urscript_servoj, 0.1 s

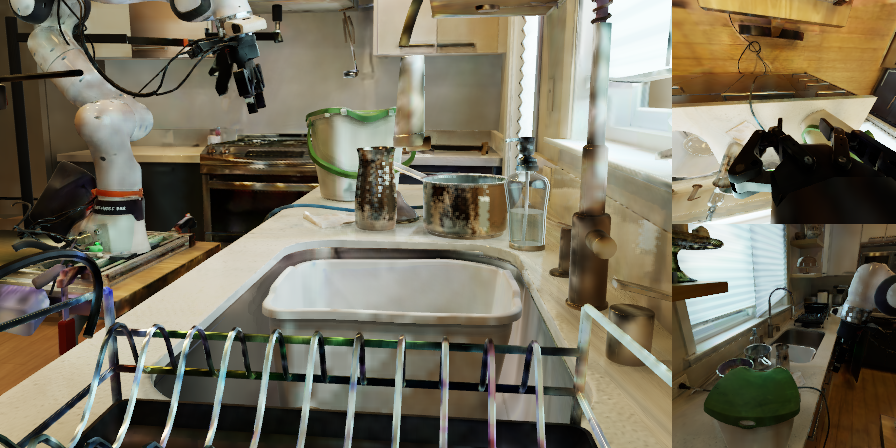R joints 1 -43 -6 -145 6 114 -9, 377 -4 236, 18 16 -97, -6 99 15, 64. Camera 907 -1489 252, -22 96 -19, 98 22 0
servoj([0.0166, -0.7515, -0.1099, -2.5371, 0.0975, 1.9872, -0.1598])
rq_move(62)

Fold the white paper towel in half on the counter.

servoj([-0.0426, -0.5905, -0.1135, -2.4735, 0.0837, 2.0562, -0.0736])
rq_move(149)
